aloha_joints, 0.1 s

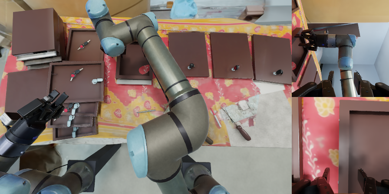R joints 115 -34 42 -99 -90 -155, 703 148 77, 0 0 -100, 0 -100 0, 56. L joints 77 -121 135 -11 113 -89, 400 269 332, 81 -58 -3, 3 -2 100, 40. Camera 325 -34 730, 19 0 -98, 2 -100 0
[1.345, -2.115, 2.351, -0.201, 1.967, -1.547, 0.46, 2.005, -0.587, 0.741, -1.730, -1.564, -2.697, 0.64]

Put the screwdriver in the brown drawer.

[1.345, -2.115, 2.351, -0.201, 1.967, -1.547, 0.46, 2.004, -0.590, 0.731, -1.719, -1.563, -2.694, 0.63]
